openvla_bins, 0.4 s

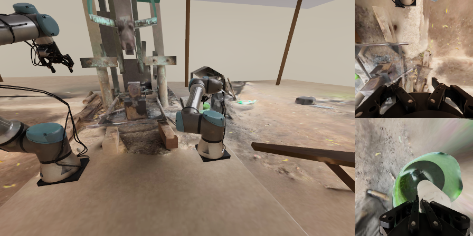R 308 -177 1677, 0 82 57, -100 1 -2, 6. L -685 -276 835, -9 64 76, -98 8 -19, 88. Camera 501, -1 -92 -38

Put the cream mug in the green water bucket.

128 138 131 128 128 128 0 128 128 128 128 128 128 255
